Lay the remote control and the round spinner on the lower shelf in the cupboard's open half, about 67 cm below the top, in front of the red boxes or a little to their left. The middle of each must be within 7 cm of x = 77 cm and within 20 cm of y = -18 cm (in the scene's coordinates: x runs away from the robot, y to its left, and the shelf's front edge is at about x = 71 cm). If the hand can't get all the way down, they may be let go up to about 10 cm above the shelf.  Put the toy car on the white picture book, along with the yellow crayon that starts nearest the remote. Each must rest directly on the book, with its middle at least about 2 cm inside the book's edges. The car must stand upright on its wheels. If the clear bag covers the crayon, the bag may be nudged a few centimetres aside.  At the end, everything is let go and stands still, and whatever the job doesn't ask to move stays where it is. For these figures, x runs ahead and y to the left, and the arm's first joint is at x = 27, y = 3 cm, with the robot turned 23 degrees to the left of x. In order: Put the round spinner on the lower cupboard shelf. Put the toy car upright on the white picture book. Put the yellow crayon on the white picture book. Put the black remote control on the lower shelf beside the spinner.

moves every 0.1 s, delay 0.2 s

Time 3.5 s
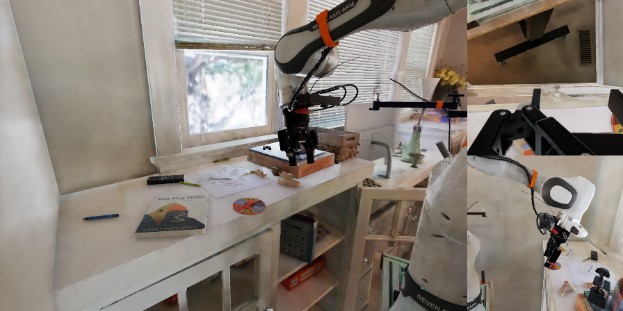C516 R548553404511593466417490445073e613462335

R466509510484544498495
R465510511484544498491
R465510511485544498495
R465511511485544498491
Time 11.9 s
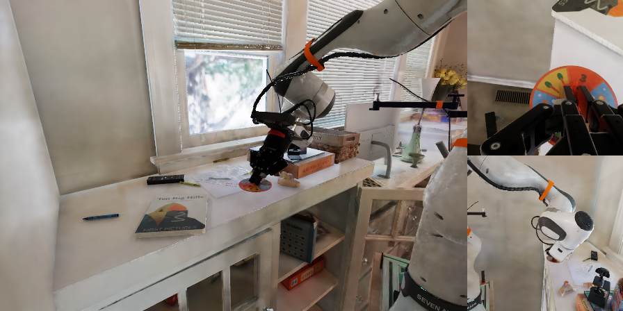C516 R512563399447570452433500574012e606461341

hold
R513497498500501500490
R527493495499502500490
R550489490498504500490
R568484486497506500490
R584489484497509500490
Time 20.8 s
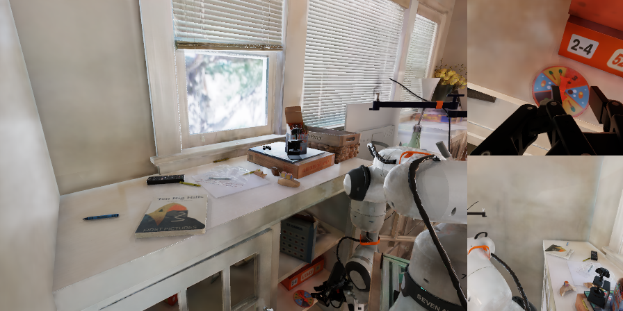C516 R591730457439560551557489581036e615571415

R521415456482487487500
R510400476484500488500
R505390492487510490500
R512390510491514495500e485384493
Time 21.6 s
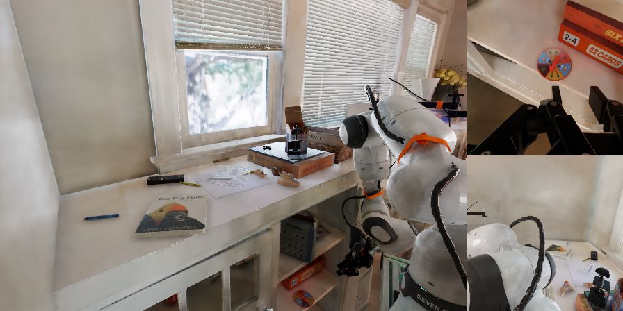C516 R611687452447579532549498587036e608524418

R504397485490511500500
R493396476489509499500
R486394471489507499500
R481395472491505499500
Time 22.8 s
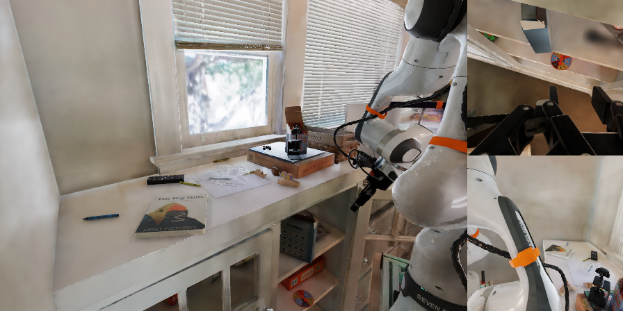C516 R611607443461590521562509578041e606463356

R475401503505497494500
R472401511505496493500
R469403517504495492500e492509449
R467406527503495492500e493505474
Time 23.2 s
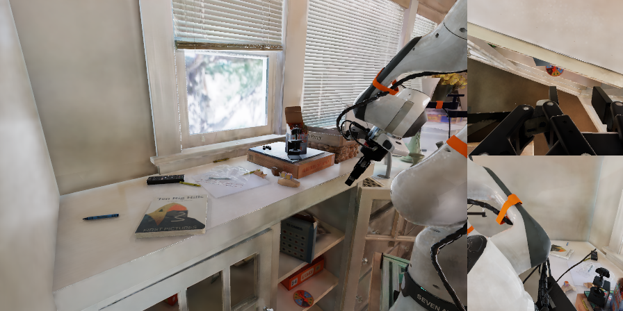C516 R604584445465590524559502581041e607461332

R467409535502495491500
R463412542501494491505
R460416547500494491505
R457420553500493491500
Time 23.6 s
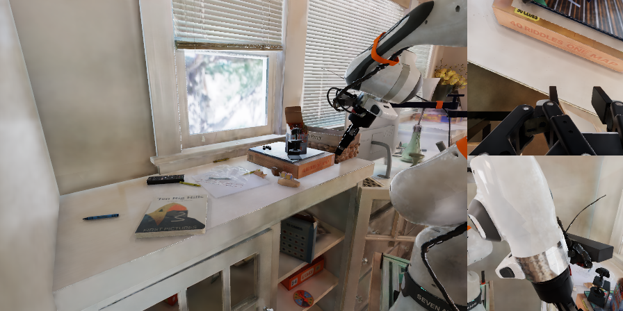C516 R592552452471591530552489584042e605464317

R456424558499493490500
R454430563498493490500
R452435568498493490500
R449444572498494490500
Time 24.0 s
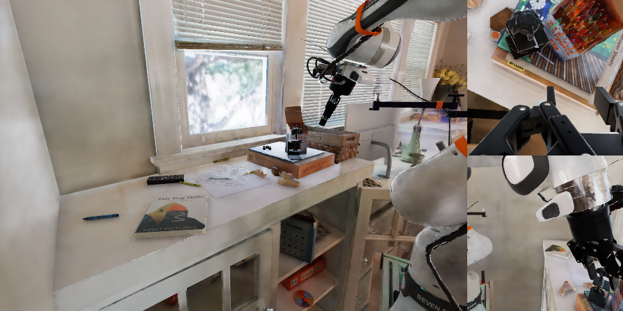C516 R579527463476591533544480588046e603463322

R446452575497494490500
R445469574495494490500
R445483573494494490500
R449505566492495489500
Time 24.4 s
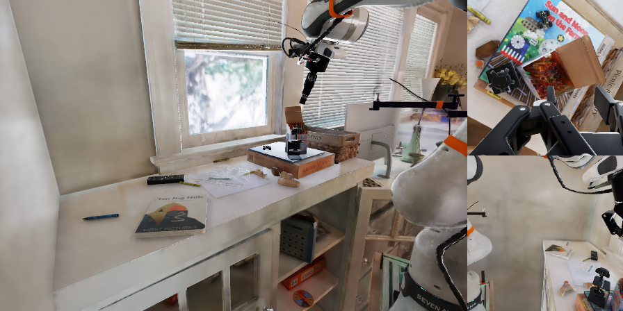C516 R563510479482592534534473590046e599461340

R453522558490496487500
R460543541486497485500
R465557527483497484500
R470562516481498484500
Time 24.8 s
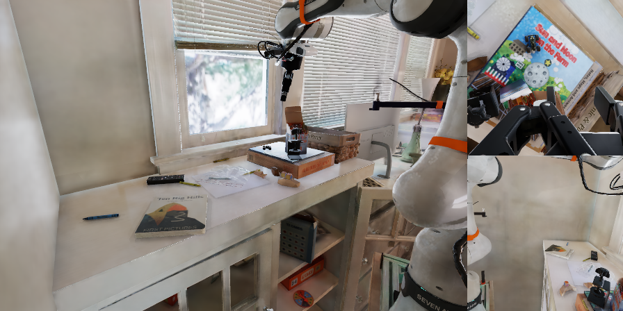C516 R548511493490596528523475594046e593465362

R474561511482499484500
R477552510484501485500
R479545509486501486500
R483534509489502489505
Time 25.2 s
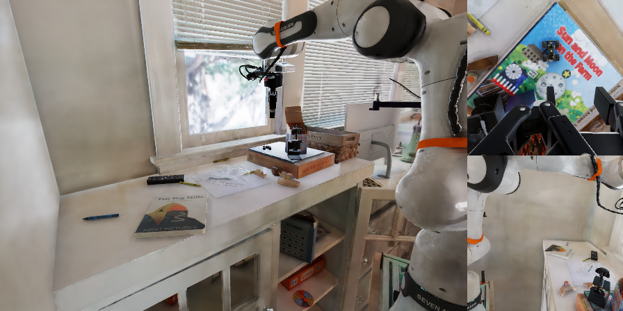C516 R538530495504599511515489598046e586473379

R487526509491503491505
R493515509494503493500
R498507509497503495500
R501501508498503497500
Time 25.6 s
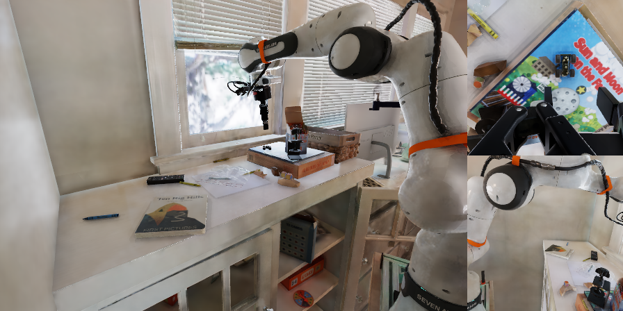C516 R532541495514599500512499599052e579482390

R503499506499503497500
R503499505499503497500
R503500504499503497500
R501501505500503498500
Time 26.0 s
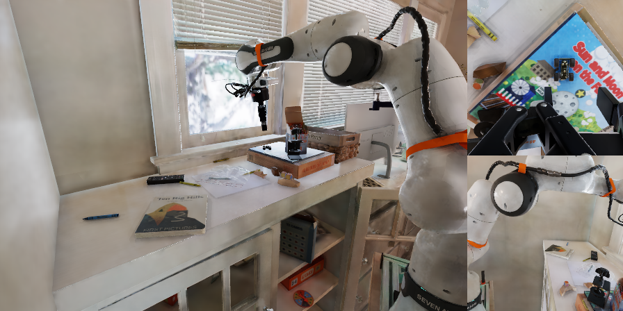C516 R532542496515599498512500599052e577486393

R499499506
R499496505
R500494503
R501494501
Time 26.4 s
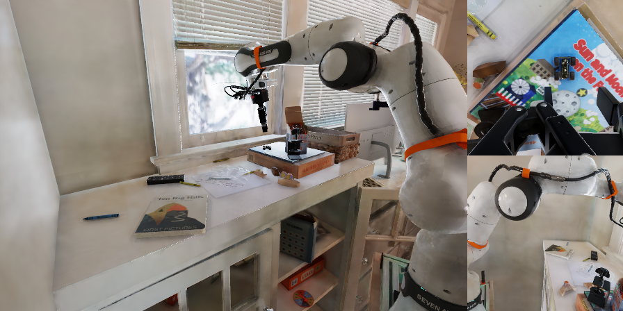C516 R532544496518598496515501599052e576488395

R501496500
R501499499
R501500498
R501501498
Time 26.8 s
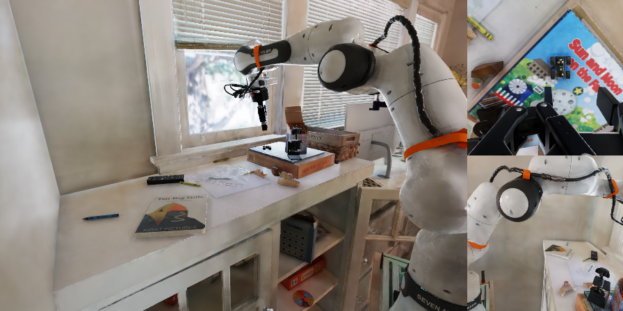C516 R532542497517598497515500599052e575488395

R501501498
R501501498
R500501498
R500501498
R500501498
R501501498
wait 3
R500498499
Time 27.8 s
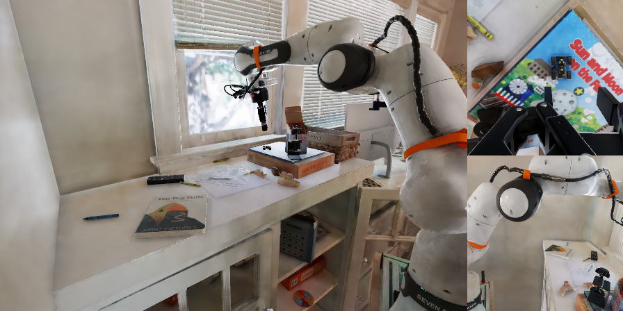C516 R532543497518598497515500599052e575488395

hold
hold
hold
R499501502
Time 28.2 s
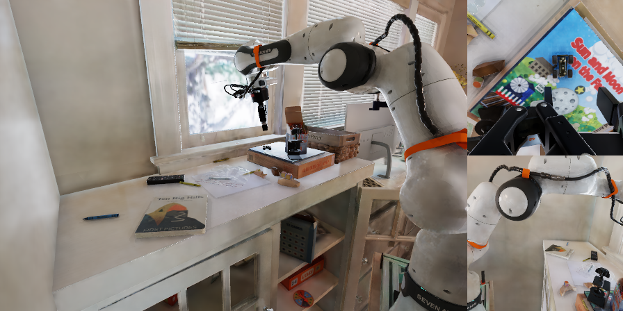C516 R532542496518598497515500599052e575488395

R499501502
R499501502
hold
hold
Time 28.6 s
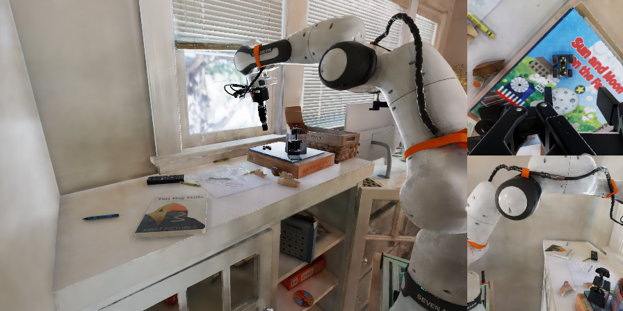C516 R533542496518598497515500599052e576488394

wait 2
R501511500
R502523499
R504534496
R506540493
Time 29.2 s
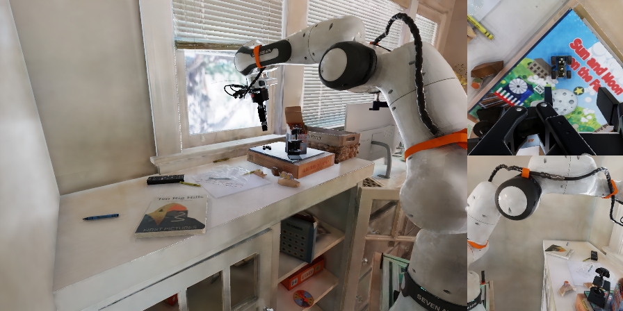C516 R532543497517598498515500599052e576487394

R506536492
R506529491
R505518491
R503510492
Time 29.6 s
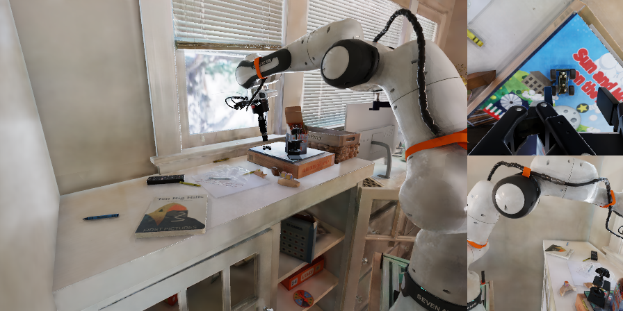C516 R533554497517598497514500599052e577486394

R502505493
R502504494
R501505495
R501506496
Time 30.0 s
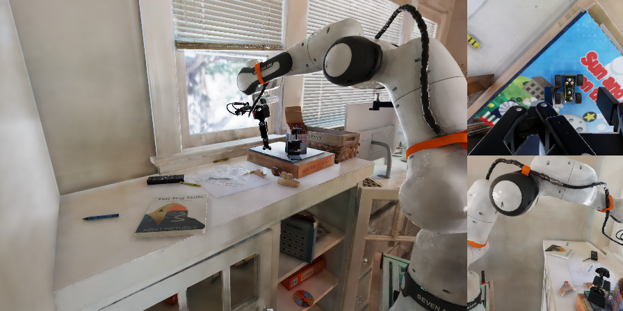C516 R534560496518598497514500599052e578485393

R501506497
R501506497
R501503497
R500501497
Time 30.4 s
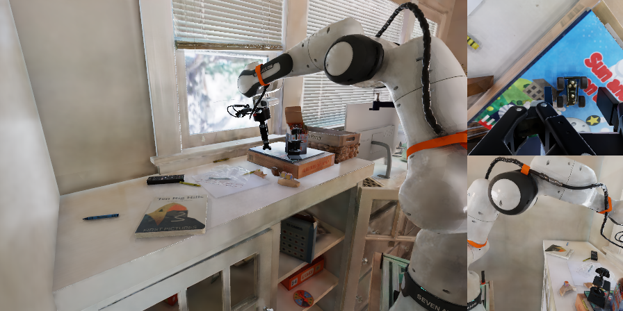C516 R535562496518598497514500599052e578484392

R500499497
R499498498
R499497498500501501460
R499498498500501501460
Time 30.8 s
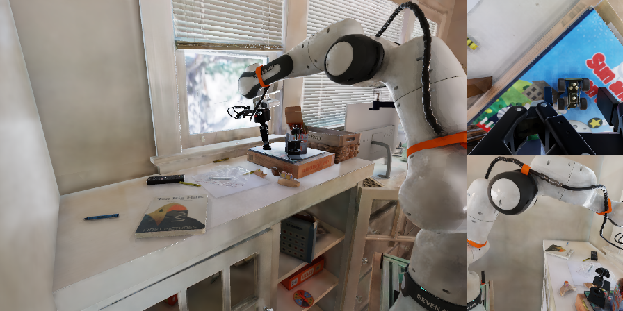C516 R535563496518598497514500599052e578484392

R499499499500501500460
R499500499500500500460
R499501499500500500468
R499501500500500500469
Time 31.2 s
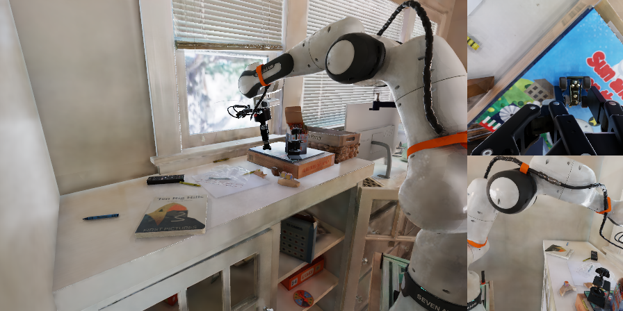C516 R535563495517598497515500599031e578484392

R499501500500500500469
hold
hold
hold
hold
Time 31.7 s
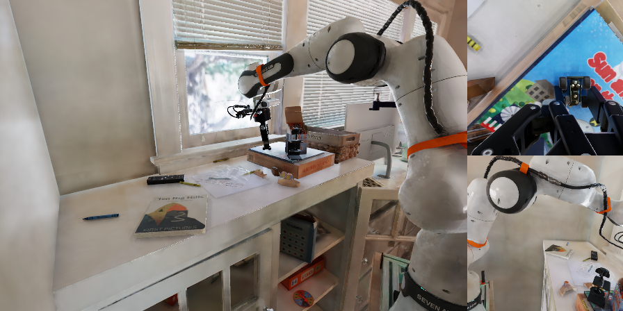C516 R535563495517599497515500599031e578484391

R499490501
R498480501
R495465502
R493451502
R493450501
R492454501
R494471501
